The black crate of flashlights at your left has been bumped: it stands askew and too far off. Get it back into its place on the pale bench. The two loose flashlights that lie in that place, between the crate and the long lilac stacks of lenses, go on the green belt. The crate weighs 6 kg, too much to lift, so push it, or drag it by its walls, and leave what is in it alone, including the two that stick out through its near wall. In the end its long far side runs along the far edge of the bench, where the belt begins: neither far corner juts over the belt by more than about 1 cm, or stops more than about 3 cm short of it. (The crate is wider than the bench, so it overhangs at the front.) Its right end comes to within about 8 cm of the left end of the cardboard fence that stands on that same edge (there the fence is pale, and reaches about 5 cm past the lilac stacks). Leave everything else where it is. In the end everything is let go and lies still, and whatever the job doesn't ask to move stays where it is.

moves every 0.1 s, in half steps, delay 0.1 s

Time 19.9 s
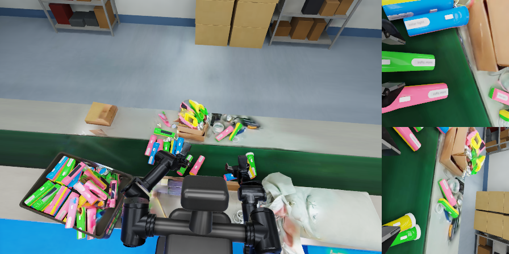C555 R578806395495558581600499507107e580773269 L500833409524587543587500450062e441761327

L482400476502500499470
L476402472502500499460
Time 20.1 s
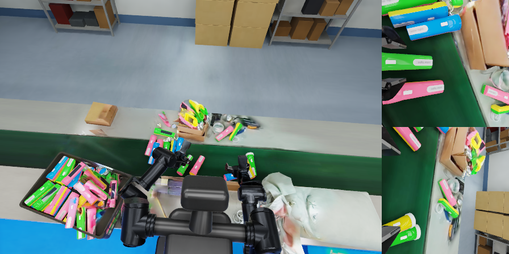C555 R578806395495558581600499507107e580773269 L499823407524587543587500450043e438761326

L478404471502500499465
L485444486502498499476
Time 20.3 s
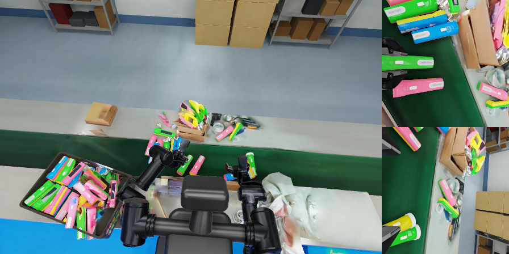C555 R578806395495558581600499507107e580773269 L496813404524587543586501450016e437761325

L499482498501498497493e489496502
L501502497e489494505
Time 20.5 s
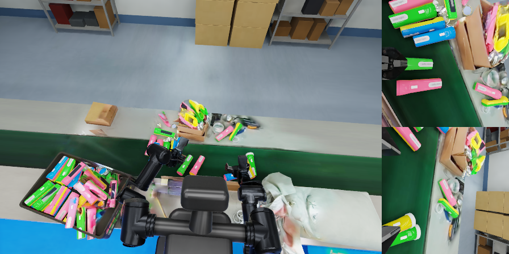C555 R578806395495558581600499507107e580773269 L496807403525586544587500450000e436762324

L494504502
L497504499
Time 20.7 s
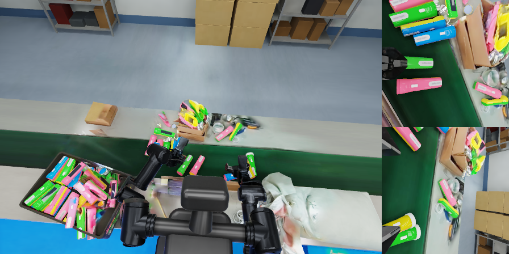C555 R578806395495558581600499507107e580773269 L495808403525587543587500450000e436761324

L499504498
hold
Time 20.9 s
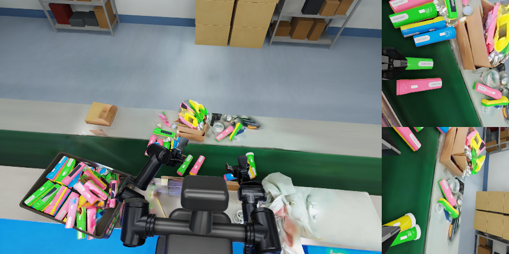C555 R578806395495558581600499507107e580773269 L495808403525587544587500450000e436761324

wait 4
L477500480
L453500459498498501500
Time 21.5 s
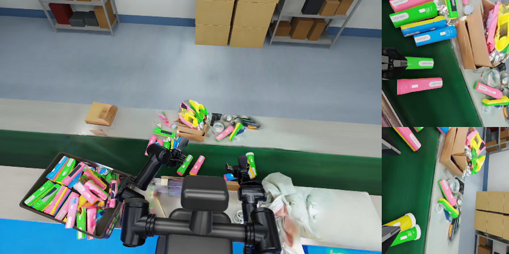C555 R578806395495558581600499507107e580773269 L495808402525587543587500450000e435761324

L440500451497496502500
L443500452497494502500e443494462
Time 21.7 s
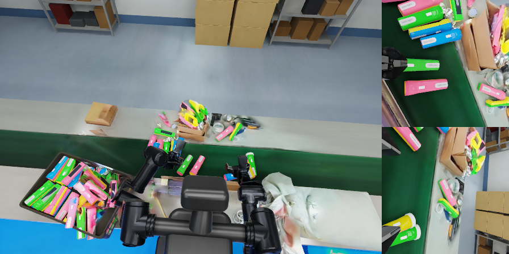C555 R578806395495558581600499507107e580773269 L490808398524587543587500451000e431762320

L443500452498494501500e432486464
L437502453498496504500
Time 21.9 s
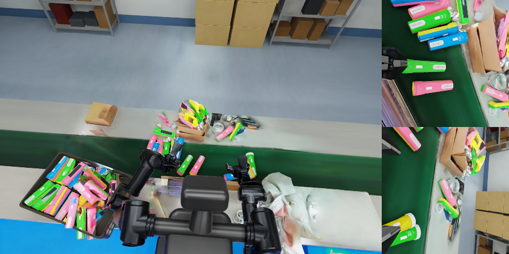C555 R578806395495558581600499507107e580773269 L485807393523588542588499453000e426762316

L459502465
L460500466498498501500e446478474
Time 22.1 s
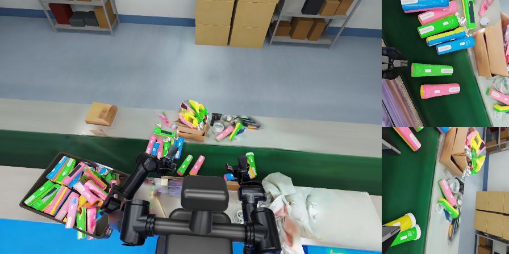C555 R578806395495558581600499507107e580773269 L478808388522588542589500454000e419760311

L452498458498496501500e430466468
L437502451496496505500
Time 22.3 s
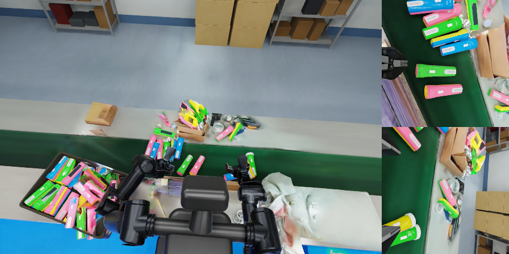C555 R578806395495558581600499507107e580773269 L476807385522588541589499455000e415759309

L460502462
L460500466
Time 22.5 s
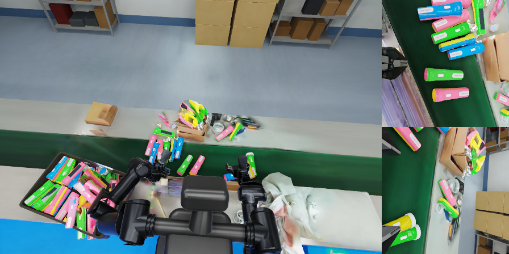C555 R578806395495558581600499507107e580773269 L470808380520589540590500456000e409756305

L454498457498496501500e440454461
L440500451497494502500e434444456
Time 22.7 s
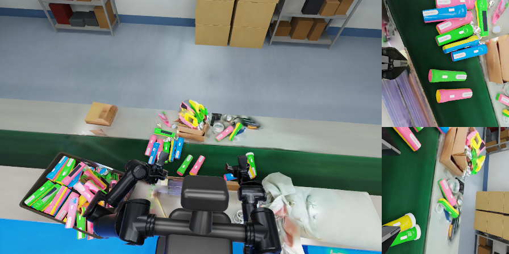C555 R578806395495558581600499507107e580773269 L467807377520589540590499456000e405753302

L455502463
L460502462497498502500
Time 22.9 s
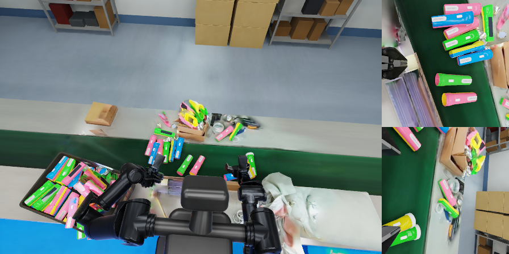C555 R578806395495558581600499507107e580773269 L461807372519590540591499458000e399748298

L453498455
L444500449497496502500
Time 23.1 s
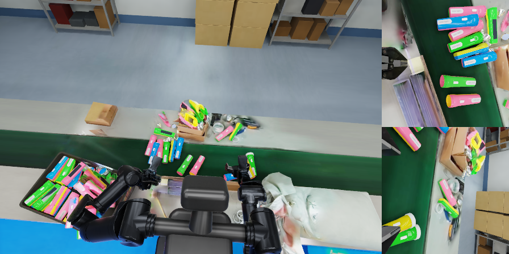C555 R578806395495558581600499507107e580773269 L457807369519590539591499459000e395744294

L457502461
L460502462
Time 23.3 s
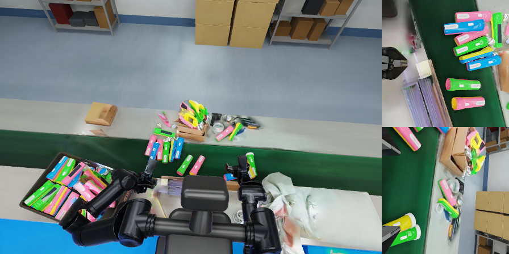C555 R578806395495558581600499507107e580773269 L452807364518591538592499460000e391739289

L451498456498498501500
L441500446496496505500
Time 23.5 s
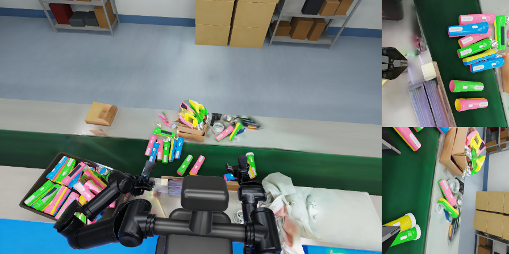C555 R578806395495558581600499507107e580773269 L448807361518591538592499460000e389735285

L459502460
L461500461497496502500
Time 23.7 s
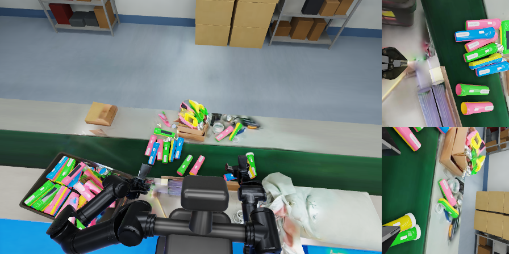C555 R578806395495558581600499507107e580773269 L443807356516591537592500461000e387731279

L453498455
L442500447496496501500
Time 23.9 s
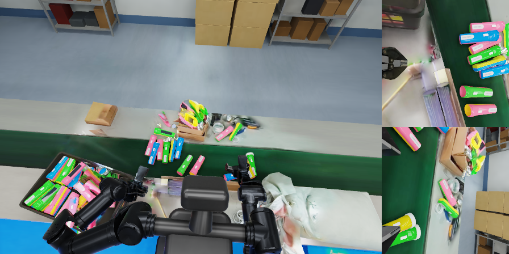C555 R578806395495558581600499507107e580773269 L439807352515592537593500462000e387729274

L459500460
L458500463498496501500
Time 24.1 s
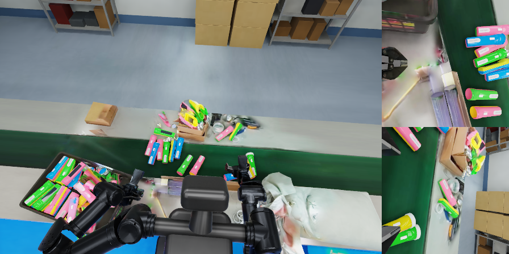C555 R578806395495558581600499507107e580773269 L433807347514592535593499464000e388727266

L453498455498496501500
L444500446497494502500
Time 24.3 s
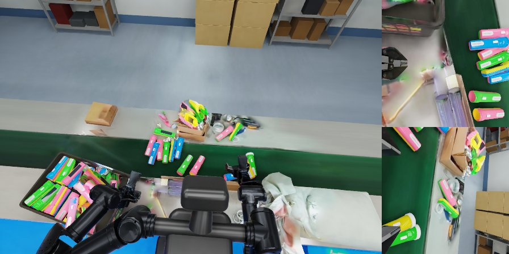C555 R578806395495558581600499507107e580773269 L430807344514592536593499464000e389725262

L460498462
L460500462497496502500
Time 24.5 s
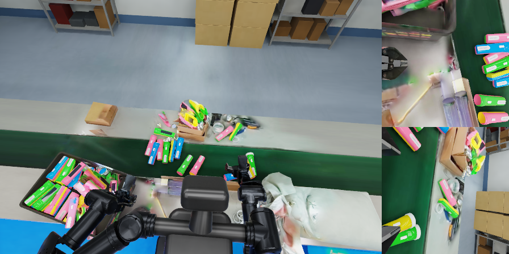C555 R578806395495558581600499507107e580773269 L425807339513593535594500465000e390722255

L452498458
L442500447497496502500
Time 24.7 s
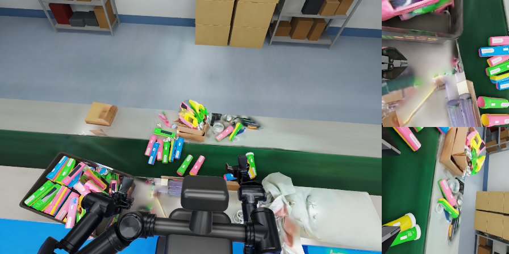C555 R578806395495558581600499507107e580773269 L421807336513593534594500466000e392719251

L460500459497496502500
L460500462
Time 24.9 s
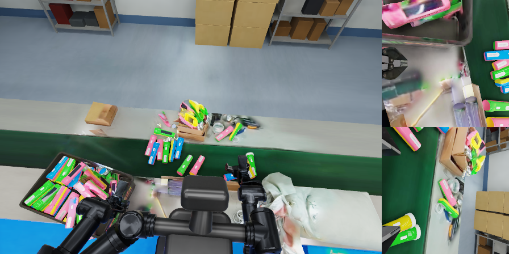C555 R578806395495558581600499507107e580773269 L416807331512593534594500467000e393715246

L452500458498498501500
L440504444497494502500
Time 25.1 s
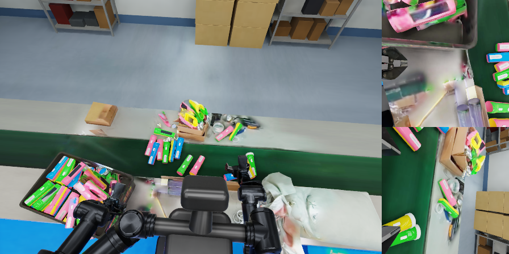C555 R578806395495558581600499507107e580773269 L413807328512593534594500467000e395712243

L458502459
L458504459
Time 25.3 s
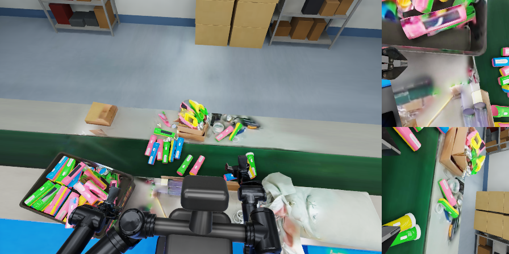C555 R578806395495558581600499507107e580773269 L407807323511594533595500469000e397708239

L451504456
L444508449
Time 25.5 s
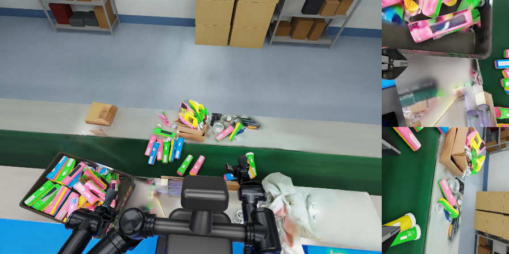C555 R578806395495558581600499507107e580773269 L404807320511594534595500468000e399705237

L459506460
L466504468
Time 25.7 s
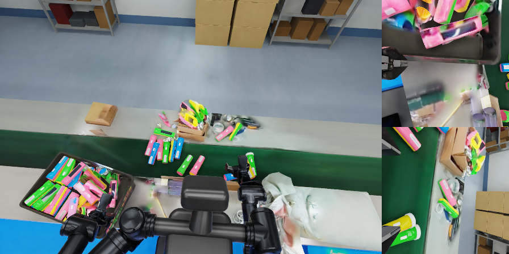C555 R578806395495558581600499507107e580773269 L399808315511594533595500469000e400702234

L469502472
L472502473
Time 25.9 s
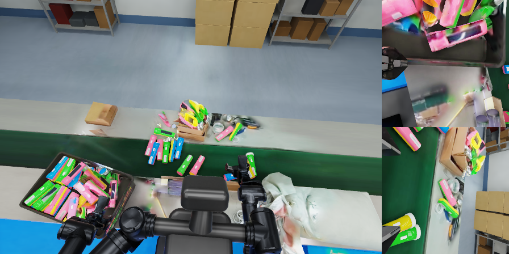C555 R578806395495558581600499507107e580773269 L396809312511594533595500469000e401701233

L477502480
L482502483
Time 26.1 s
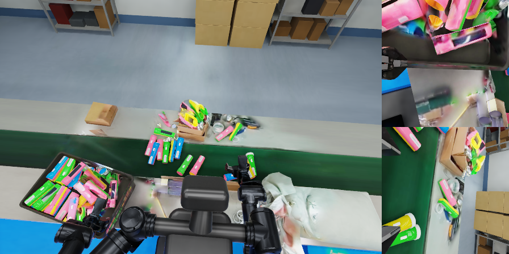C555 R578806395495558581600499507107e580773269 L393809310511594533595500469000e402699232

L485502486
L488502486
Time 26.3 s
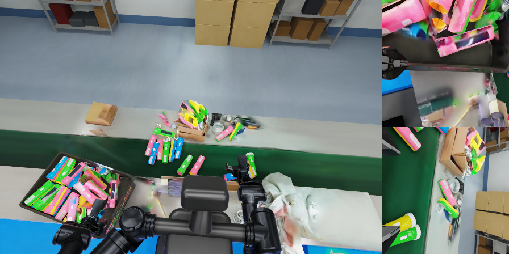C555 R578806395495558581600499507107e580773269 L392809309511594533595500469000e402699232

L488502486
L487502487
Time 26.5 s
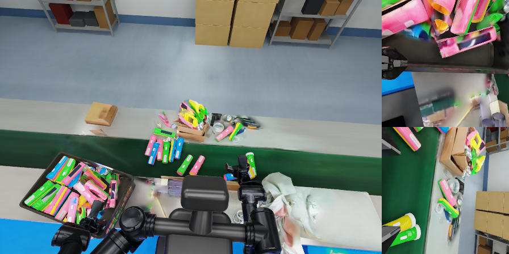C555 R578806395495558581600499507107e580773269 L390809307511594533595500469000e403699231

L488502489
L493500493
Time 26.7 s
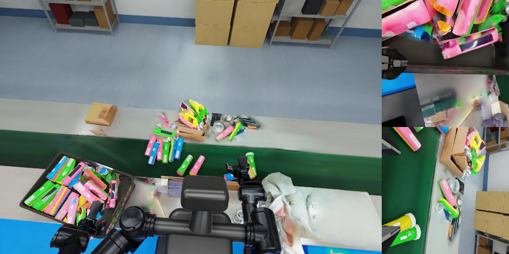C555 R578806395495558581600499507107e580773269 L389809307511594533595500469000e403698231

L498500497
hold
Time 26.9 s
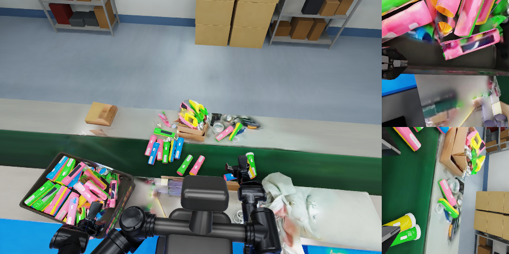C555 R578806395495558581600499507107e580773269 L389809306511594533595500469000e403698231

hold
L498524501
L497550502498502501500
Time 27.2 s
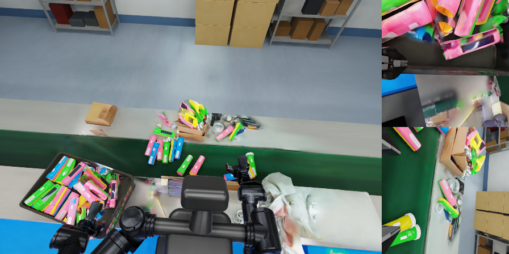C555 R578806395495558581600499507107e580773269 L389810306510594533595500469000e403699232

L502558503497506499500
L507554503497508499500
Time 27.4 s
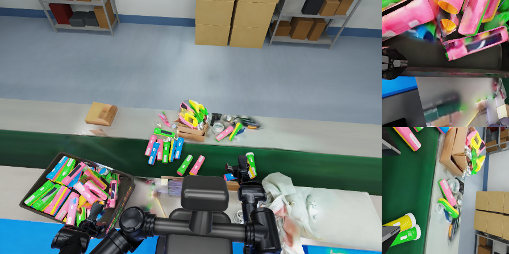C555 R578806395495558581600499507107e580773269 L388817306511594532595500468000e401703234

L513534498
L519516497
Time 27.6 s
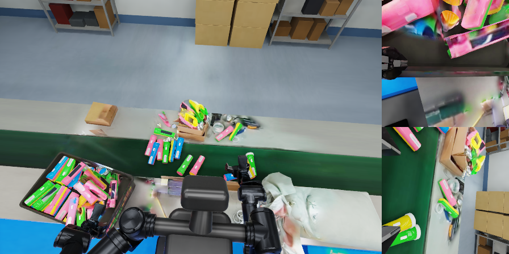C555 R578806395495558581600499507107e580773269 L389821306511595531594500466000e400705235

L521504495
L520500494
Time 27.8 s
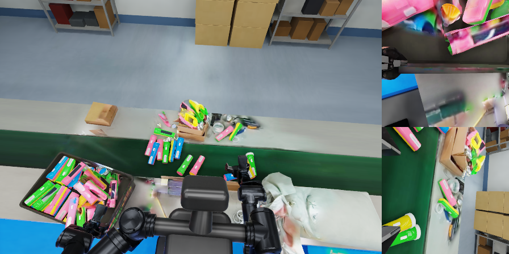C555 R578806395495558581600499507107e580773269 L390822305510595531594501466000e400705235

L529500493
L536502493
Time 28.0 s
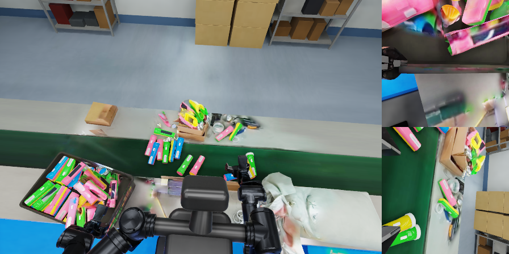C555 R578806395495558581600499507107e580773269 L390821305508595531594503466000e400705235

L545502491498498494500
L552502491497496492500
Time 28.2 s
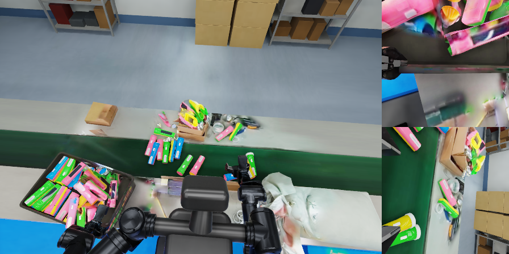C555 R578806395495558581600499507107e580773269 L391821305507595532594504467000e401705234

L556502493499496491500
L556502493499498491500
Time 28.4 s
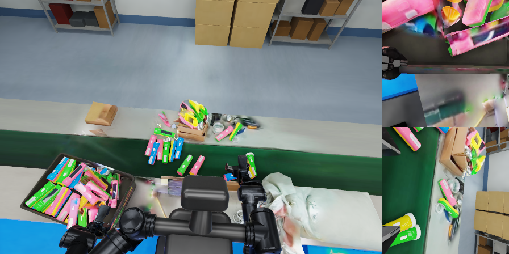C555 R578806395495558581600499507107e580773269 L393821305506595532595504468000e401705233

L554502495499498491500
L553502496499498491500
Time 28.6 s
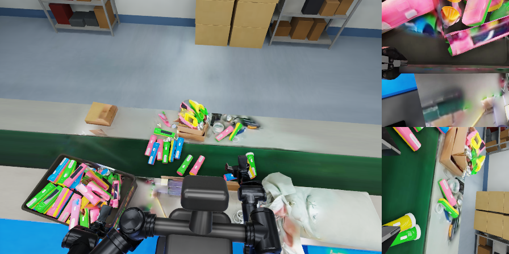C555 R578806395495558581600499507107e580773269 L396821305506595532595504469000e402705233

L554502497499496491500
L555502496499496491500
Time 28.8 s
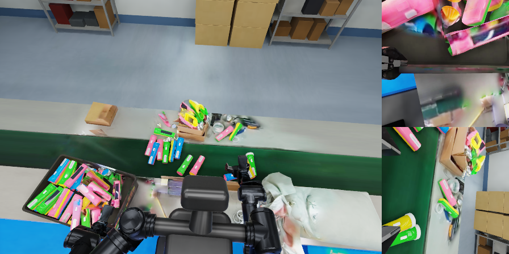C555 R578806395495558581600499507107e580773269 L398821305505595532595505471000e403706232

L557502498499498491500
L557500498499498491500
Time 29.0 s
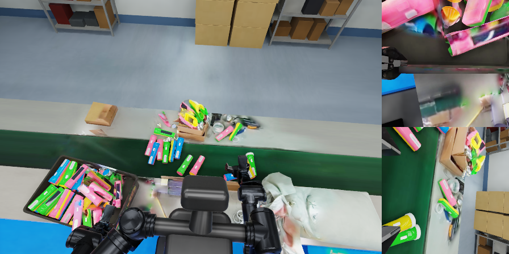C555 R578806395495558581600499507107e580773269 L400821305505595532596505472000e403706232

L557500498499498491500
L557500498499496491500
